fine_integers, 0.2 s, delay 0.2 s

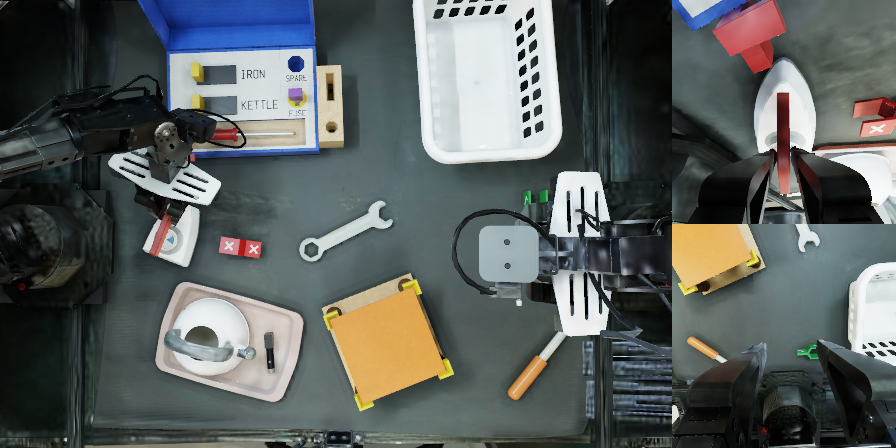R -6 -206 279, 1 24 -97, 100 1 1, 44. L 43 262 67, -47 19 -86, -37 -93 0, 10. Camera 0 -2 857, 4 1 -100, 0 -100 -1
-554,-20592,27862,-20857,-21033,-2655,4379,4277,26175,6652,-28871,5485,7877,1006

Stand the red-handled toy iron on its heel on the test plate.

-545,-20587,27881,-20845,-21026,-2666,4398,4187,22728,13059,-29182,8417,8510,0
